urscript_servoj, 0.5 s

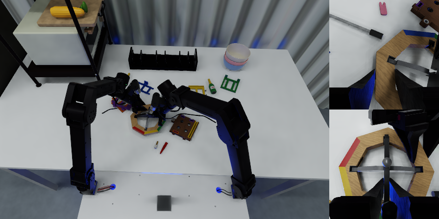R joints 41 121 91 -34 -24 -38, 329 62 56, 5 56 -83, 100 -9 0, 8. L joints -11 119 81 -36 40 54, 398 117 28, 4 -66 -75, -95 -26 18, 31. Camera -171 4 853, 56 1 -83, 2 -100 1
servoj([0.7114, 2.1166, 1.5915, -0.5995, -0.4161, -0.6663]) # right
rq_move(232) # right
servoj([-0.1856, 2.0831, 1.4210, -0.6329, 0.6932, 0.9398]) # left
rq_move(165) # left

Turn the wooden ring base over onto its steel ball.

servoj([0.7123, 2.1262, 1.5855, -0.5933, -0.4057, -0.6714]) # right
rq_move(255) # right
rq_move(255) # left
